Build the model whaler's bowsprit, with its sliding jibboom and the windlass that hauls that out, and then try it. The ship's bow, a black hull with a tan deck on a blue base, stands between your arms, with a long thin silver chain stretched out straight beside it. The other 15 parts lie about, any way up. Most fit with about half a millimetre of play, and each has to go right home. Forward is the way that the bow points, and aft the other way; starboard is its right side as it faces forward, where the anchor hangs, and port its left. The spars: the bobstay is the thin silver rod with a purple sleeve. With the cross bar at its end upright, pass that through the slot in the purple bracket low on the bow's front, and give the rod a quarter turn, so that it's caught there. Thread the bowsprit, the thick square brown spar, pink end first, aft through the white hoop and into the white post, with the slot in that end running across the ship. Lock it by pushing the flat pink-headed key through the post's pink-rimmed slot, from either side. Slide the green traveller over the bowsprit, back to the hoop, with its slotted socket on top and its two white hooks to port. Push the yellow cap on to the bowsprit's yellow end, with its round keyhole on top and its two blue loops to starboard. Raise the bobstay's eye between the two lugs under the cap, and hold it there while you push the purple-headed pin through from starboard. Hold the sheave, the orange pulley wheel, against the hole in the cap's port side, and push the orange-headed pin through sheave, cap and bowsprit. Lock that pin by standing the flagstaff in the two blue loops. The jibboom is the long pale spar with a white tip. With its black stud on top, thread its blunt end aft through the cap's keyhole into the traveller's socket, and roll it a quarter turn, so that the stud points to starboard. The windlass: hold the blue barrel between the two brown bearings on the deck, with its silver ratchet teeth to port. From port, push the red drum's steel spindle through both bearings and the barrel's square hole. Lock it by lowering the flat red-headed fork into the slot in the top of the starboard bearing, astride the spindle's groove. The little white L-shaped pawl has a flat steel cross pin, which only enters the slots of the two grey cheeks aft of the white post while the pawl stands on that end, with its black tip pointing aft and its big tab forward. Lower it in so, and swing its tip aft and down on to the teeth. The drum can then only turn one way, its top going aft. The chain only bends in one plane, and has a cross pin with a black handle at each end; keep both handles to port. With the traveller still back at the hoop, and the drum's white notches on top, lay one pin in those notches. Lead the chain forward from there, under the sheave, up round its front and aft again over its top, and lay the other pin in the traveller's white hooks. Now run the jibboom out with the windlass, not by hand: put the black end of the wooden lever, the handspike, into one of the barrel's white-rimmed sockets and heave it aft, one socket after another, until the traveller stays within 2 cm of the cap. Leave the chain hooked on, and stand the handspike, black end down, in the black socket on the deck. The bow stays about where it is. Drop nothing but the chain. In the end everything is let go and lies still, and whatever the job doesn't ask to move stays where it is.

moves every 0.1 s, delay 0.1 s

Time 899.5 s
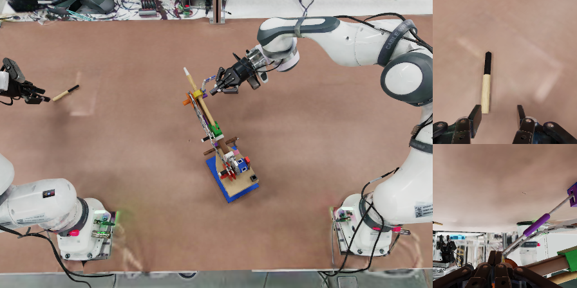C570 R494720379420535452552501414001e621632342 L314742387538588528565496424046e356606308

L481502501503501502500
L482501501503501502500
L482501501503502502500
L483501501503502502500
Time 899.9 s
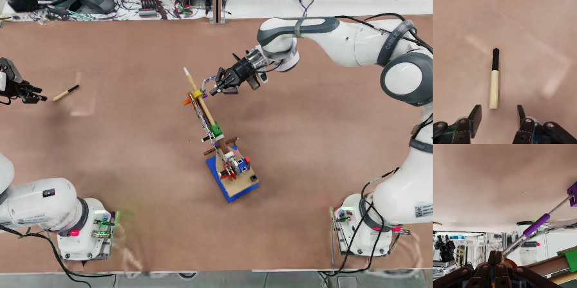C570 R494720379420535452552500414001e621632342 L311743388537588530565498424046e355607309

L484501500503501501500
L487501499
L490501498
L492501497
